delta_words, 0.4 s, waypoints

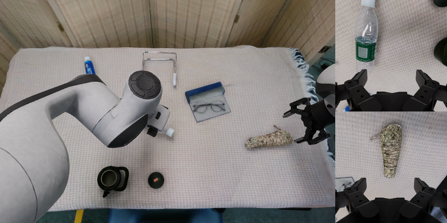R 424 701 248, -34 94 -7, 20 0 -98, 85. L -123 693 265, -23 97 11, -38 1 -92, 85. Camera 858, 0 91 41, 100 0 0

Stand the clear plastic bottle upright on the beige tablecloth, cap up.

R right 1 tipaway 0 open 1 L right 58 down 70 away 59 tipaway 3 cw 10 tipleft 7
